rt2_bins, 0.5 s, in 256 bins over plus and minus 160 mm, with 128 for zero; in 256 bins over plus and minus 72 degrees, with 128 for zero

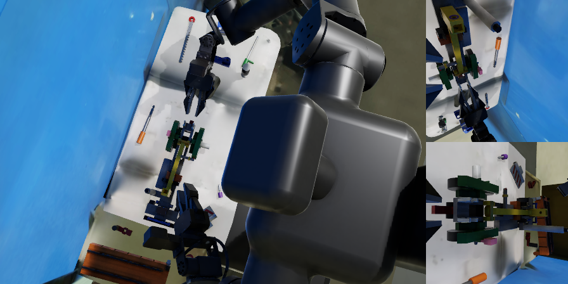R 282 -180 41, -3 86 -51, 100 4 0, 21. L 211 65 158, 46 -73 -50, -33 -66 67, 27. Camera 124 99 1150, 6 -18 -98, -95 -32 0

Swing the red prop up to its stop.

0 128 128 128 128 128 128 203 128 128 128 128 128 128 187
